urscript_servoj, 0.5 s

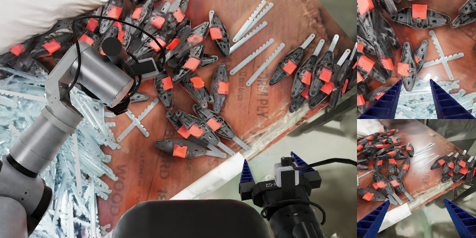R joints 48 -20 14 -144 -6 30 -87, 253 -217 153, 82 12 -55, 14 -99 -1, 103. L joints -46 24 -30 -83 33 93 120, 429 127 92, 15 -5 -99, -93 -34 -12, 53. Camera 138 -14 1155, 21 -1 -98, -2 -100 0
servoj([0.8292, -0.3556, 0.2373, -2.5052, -0.1068, 0.5233, -1.5127]) # right
rq_move(0) # right
servoj([-0.7953, 0.4154, -0.5262, -1.4507, 0.5821, 1.6291, 2.0955]) # left
rq_move(124) # left

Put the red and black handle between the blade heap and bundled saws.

servoj([-0.9251, 0.3602, -0.5600, -1.2273, 0.6062, 1.6117, 2.2028]) # left
rq_move(139) # left
